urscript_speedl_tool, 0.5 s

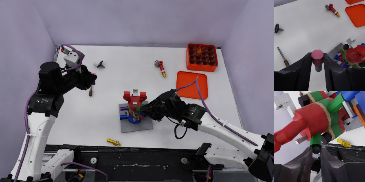R 38 766 358, -55 65 53, 46 76 -46, 13. L -182 629 449, 54 31 78, 84 -16 -51, 20. Camera 965, 0 86 51, 100 0 0

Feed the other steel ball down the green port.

speedl(in_tool([0.000, 0.000, -0.001, 0.00, 0.00, 0.00]), a=5) # right
rq_move(255) # right
speedl(in_tool([0.000, 0.000, 0.000, 0.00, 0.00, 0.00]), a=5) # left
rq_move(255) # left
